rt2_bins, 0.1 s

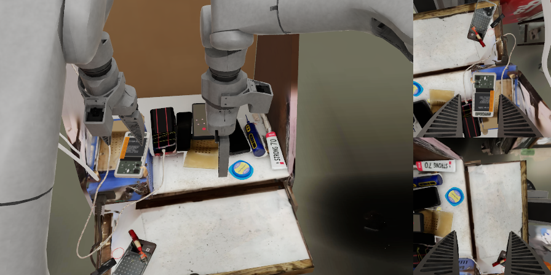R 495 1 251, 0 3 -100, -100 0 0, 94. L 534 224 283, 17 -1 -99, 8 100 0, 67. Camera -64 49 906, 69 -2 -73, -5 -100 -2

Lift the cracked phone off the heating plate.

0 128 128 128 128 128 128 52 129 128 126 128 129 128 112
